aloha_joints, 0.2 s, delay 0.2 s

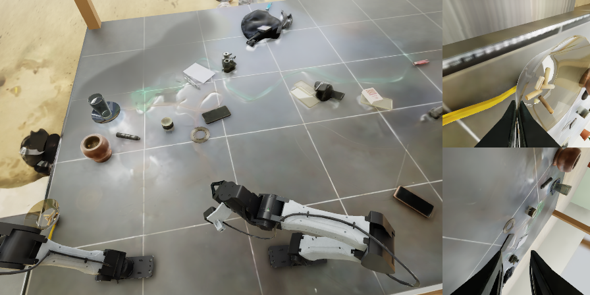R joints 65 63 46 -22 22 -95, 199 -39 303, 65 50 -57, 20 62 76, 30. L joints 83 115 82 -63 33 -2, 134 644 166, 53 -15 -84, 84 -2 54, 4. Camera -121 -50 1047, 54 -2 -84, -7 -100 -2
[1.445, 2.001, 1.433, -1.099, 0.574, -0.028, 0.04, 1.135, 1.091, 0.806, -0.384, 0.390, -1.666, 0.30]

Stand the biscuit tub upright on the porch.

[1.335, 1.693, 1.065, -1.044, 0.602, 0.137, 0.00, 1.135, 1.091, 0.806, -0.384, 0.390, -1.666, 0.31]
